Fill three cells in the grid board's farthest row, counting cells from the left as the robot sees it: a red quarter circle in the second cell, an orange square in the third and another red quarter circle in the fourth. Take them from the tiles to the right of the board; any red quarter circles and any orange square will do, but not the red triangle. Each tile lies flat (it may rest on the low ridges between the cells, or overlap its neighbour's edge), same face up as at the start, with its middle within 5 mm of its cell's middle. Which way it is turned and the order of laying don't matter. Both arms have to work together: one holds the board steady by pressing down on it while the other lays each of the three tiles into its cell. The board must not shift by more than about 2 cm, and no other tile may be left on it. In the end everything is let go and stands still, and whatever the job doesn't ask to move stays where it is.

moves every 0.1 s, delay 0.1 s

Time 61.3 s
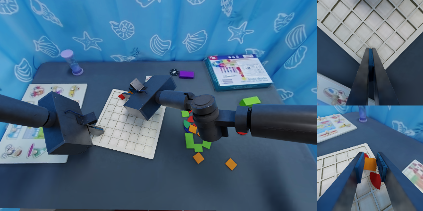C560 R474608326434557549560500580023e578540263 L455613291529594517549501413000e397573236

R500504499e501510495
R500504499
R500504500
R500503500
hold
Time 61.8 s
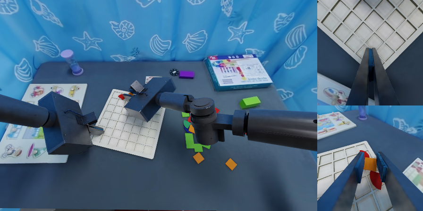C560 R474610326434557549560500580023e578543261 L455613291529594517549501413000e397573236

hold
hold
hold
R500500500500499500514
R500500500500500500512
R500500500500500500505
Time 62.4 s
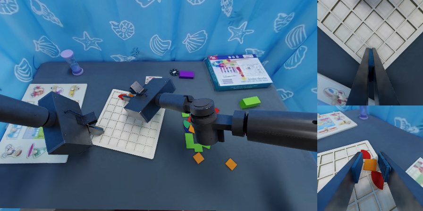C560 R474610326434557549560500580036e578543261 L455613291529594517549501413000e397573236

hold
hold
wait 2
R500496500
R500492500
R499493500
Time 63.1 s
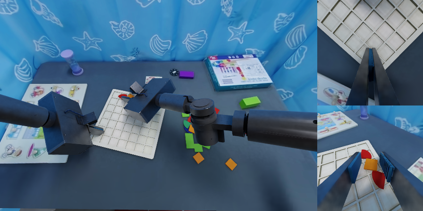C560 R473609325434557548559500581035e579543262 L455613291529594517549501413000e397573236

R504493498 L500496499
R508491495 L500492499
R509491495e517507501 L501490500
R509491495e517510499 L500489501
R509492494 L500489501
